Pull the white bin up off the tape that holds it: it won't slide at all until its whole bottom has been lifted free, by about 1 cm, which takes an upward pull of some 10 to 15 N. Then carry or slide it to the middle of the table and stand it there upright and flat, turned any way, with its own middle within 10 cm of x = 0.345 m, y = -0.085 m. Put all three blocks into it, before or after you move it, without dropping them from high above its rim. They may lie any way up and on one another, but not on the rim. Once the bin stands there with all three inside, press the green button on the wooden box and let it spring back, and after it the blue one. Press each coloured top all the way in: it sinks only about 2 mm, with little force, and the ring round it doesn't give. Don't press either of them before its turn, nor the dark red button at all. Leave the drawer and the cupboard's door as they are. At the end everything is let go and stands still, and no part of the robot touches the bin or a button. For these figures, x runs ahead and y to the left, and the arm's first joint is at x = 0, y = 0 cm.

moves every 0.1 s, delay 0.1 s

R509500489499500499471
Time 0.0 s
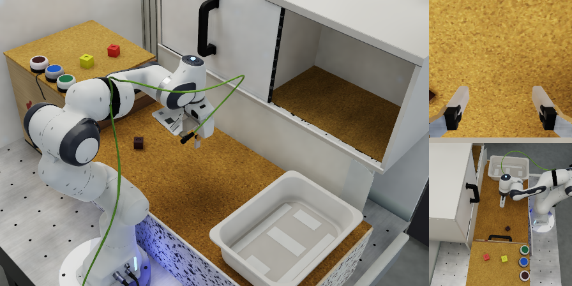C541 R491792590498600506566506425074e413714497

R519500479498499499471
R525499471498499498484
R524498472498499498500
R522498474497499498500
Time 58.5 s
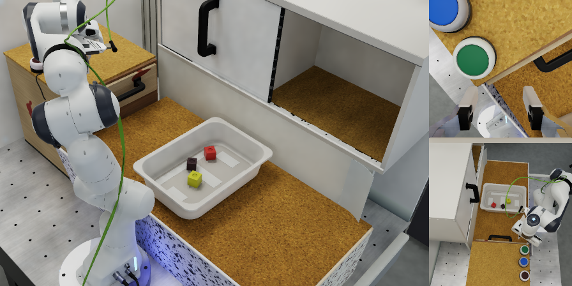C541 R391754628500600502597500526057e421709512

R487500506
R485500506
R490500506
R492499504
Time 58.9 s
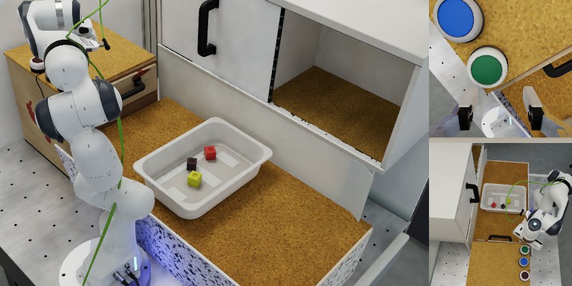C541 R386754630499600501597500525057e422708517

R491500504499500499500
R493500504
R495500504
R494499503
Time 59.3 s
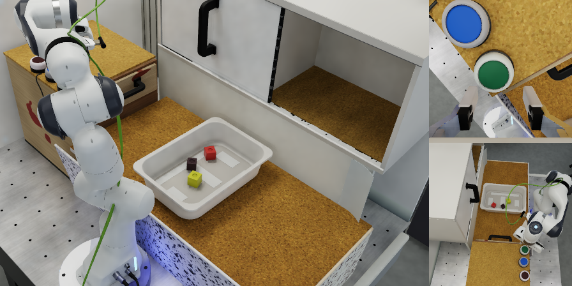C541 R383754632500600500597500525057e422708520

R493500502
R494500503
R498500502
hold
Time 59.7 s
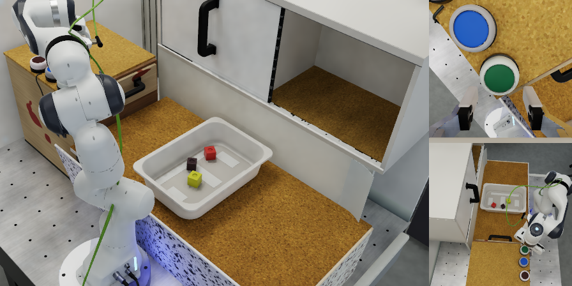C541 R381754633500600500597500525057e423708521

hold
hold
R500503500500500500460
R500506500500500500460
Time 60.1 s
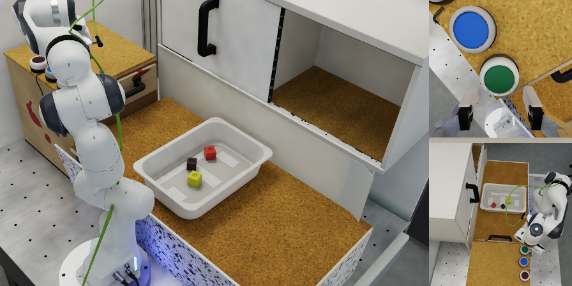C541 R381754632500600500597500525044e423708522

R500508500500500500460
R500508500500500500476
R500507500500500500491
R500506500
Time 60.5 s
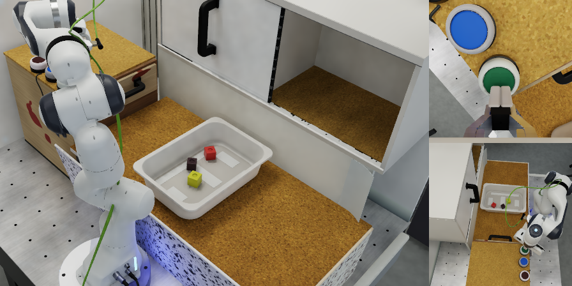C541 R381757632500600499597500525000e423708521

R500507500
R500507500
R499507500
R499507500
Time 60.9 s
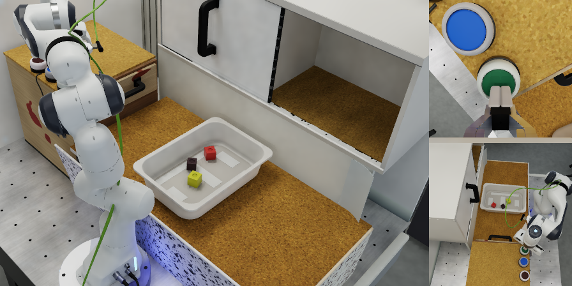C541 R381759633501600499597500525000e422708521

R499507499
R500507500
R500506500
R500505500
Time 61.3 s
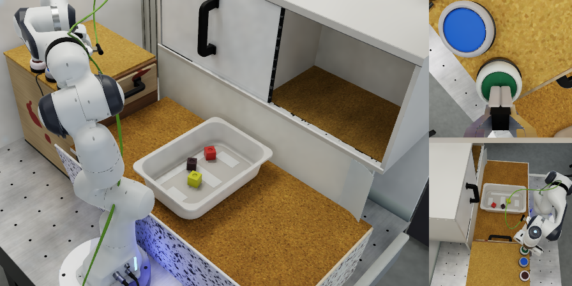C541 R381762633501600499597500525000e422708521

R500505500
R500505500
R499506500
R499506499
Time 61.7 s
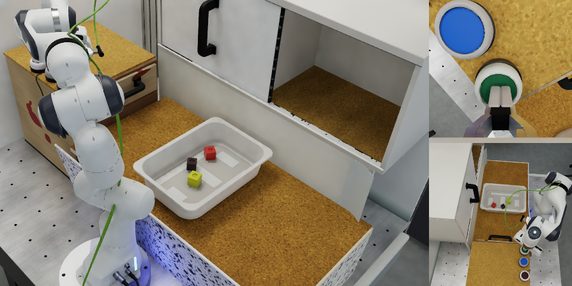C541 R381763633501600499597500525000e422708520

R499506499
R500508499
R500500500
hold
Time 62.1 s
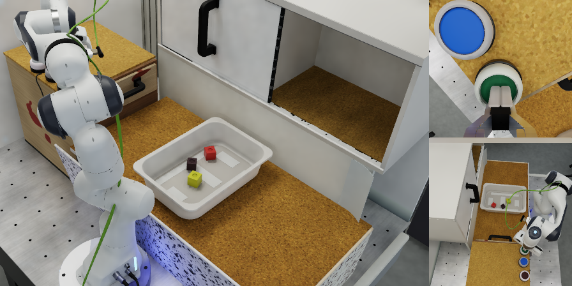C541 R381763633501600500597499525000e422708520

hold
hold
R500492500
R500482500
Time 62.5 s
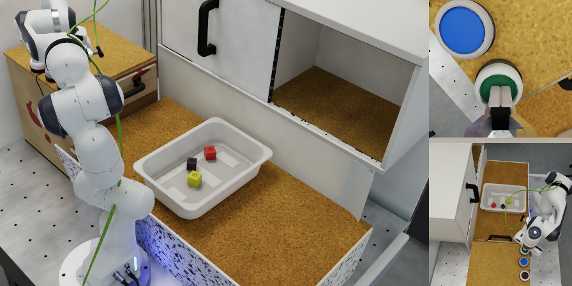C541 R381763633500600500597500525000e422708522

R491481510
R482488520
R477500526
R482501522
